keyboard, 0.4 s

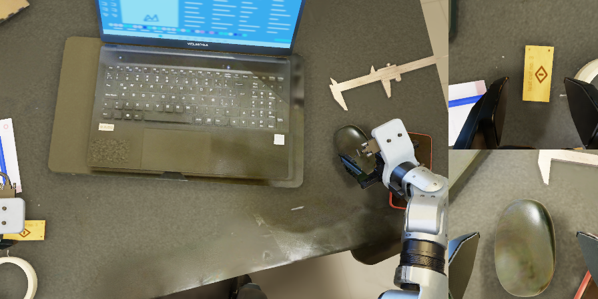R 306 811 205, -30 72 62, 89 -1 45, 81. L -288 797 61, 37 93 0, 6 -2 -100, 48. Camera 857, 7 97 23, 100 -7 0

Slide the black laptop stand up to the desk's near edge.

R> a15 r26 w5 k2 e5 j3 L> d8 r6 w36 k3 q15 l5
